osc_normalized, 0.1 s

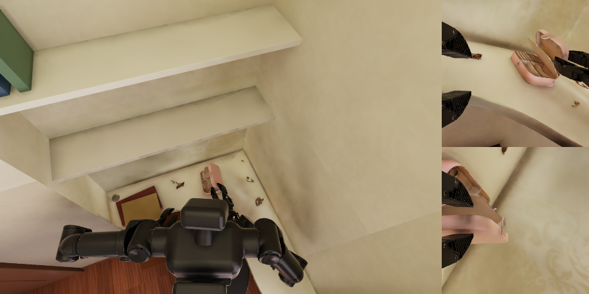R 365 -27 99, 89 40 -20, 44 -75 49, 37. L 217 214 66, 81 -43 -41, -54 -26 -80, 46. Camera -134 -50 1417, 51 0 -86, 1 -100 1

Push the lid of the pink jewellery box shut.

[-0.007, 0.032, -0.030, -0.093, -0.044, 0.032, 0.29, -0.047, 0.065, -0.016, 0.048, -0.077, 0.064, 0.13]
